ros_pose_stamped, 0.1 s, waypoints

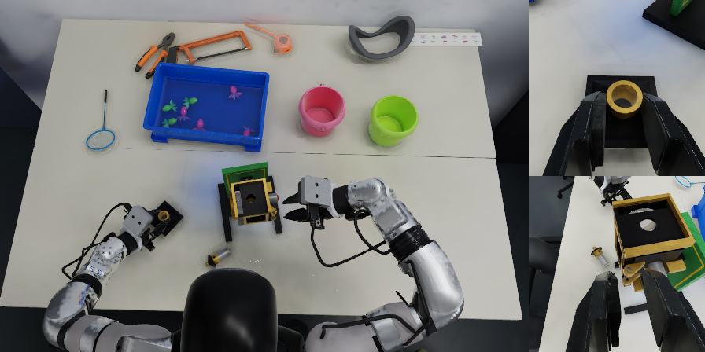R 263 -82 255, -2 83 -56, 100 2 0, 24. L 299 208 42, 67 -53 -52, -63 -78 -1, 26. Camera 24 -32 1079, 35 0 -94, 2 -100 1
right_pose: {position: {x: 0.2628, y: -0.0820, z: 0.2552}, orientation: {x: -0.615, y: -0.632, z: -0.330, w: 0.335}}
right_gripper: {position: 0.0244}
left_pose: {position: {x: 0.2988, y: 0.2076, z: 0.0419}, orientation: {x: 0.820, y: -0.293, z: 0.465, w: 0.160}}
left_gripper: {position: 0.0258}

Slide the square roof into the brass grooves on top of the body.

right_pose: {position: {x: 0.2623, y: -0.0813, z: 0.2551}, orientation: {x: -0.615, y: -0.633, z: -0.331, w: 0.335}}
right_gripper: {position: 0.0258}
left_pose: {position: {x: 0.2833, y: 0.1717, z: 0.1134}, orientation: {x: 0.785, y: -0.365, z: 0.453, w: 0.211}}
left_gripper: {position: 0.0000}
